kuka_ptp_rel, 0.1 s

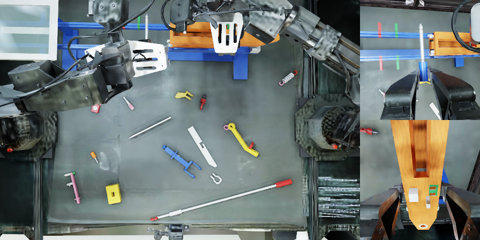R joints -32 15 -18 -3 97 -29, 226 -124 215, 0 -10 -99, 100 -4 0, 51. L joints 10 2 -7 29 75 -86, 172 61 281, 52 -23 -82, -2 -97 25, 11. Camera 10 -13 839, 2 0 -100, 0 -100 0

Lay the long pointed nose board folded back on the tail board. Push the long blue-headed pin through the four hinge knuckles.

R: PTP_REL {A1 0.02, A2 -0.04, A3 0.15, A4 0.00, A5 -0.13, A6 0.03}
R: GRIP(9.0)
L: GRIP(0.0)
